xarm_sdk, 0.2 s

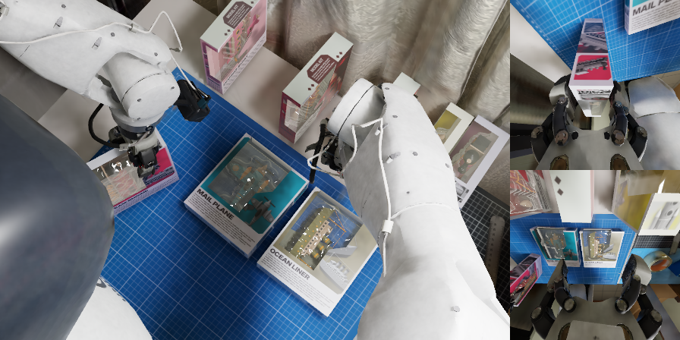R 490 -136 190, 9 0 -100, 0 -100 0, 105. L 317 182 153, -19 8 -98, -39 -92 0, 54. Camera 154 -188 1092, 26 20 -94, 60 -80 0
right.set_servo_cartesian([489.7, -135.8, 189.7, 179.9, -5.1, 0.1])
right.set_gripper_position(741)
left.set_servo_cartesian([316.6, 181.8, 153.2, 180.0, 12.0, -22.7])
left.set_gripper_position(383)

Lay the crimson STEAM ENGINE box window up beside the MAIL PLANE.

right.set_servo_cartesian([489.6, -135.9, 189.7, 180.0, -5.1, 0.0])
right.set_gripper_position(743)
left.set_servo_cartesian([317.0, 181.9, 153.4, 179.8, 12.0, -22.8])
left.set_gripper_position(282)
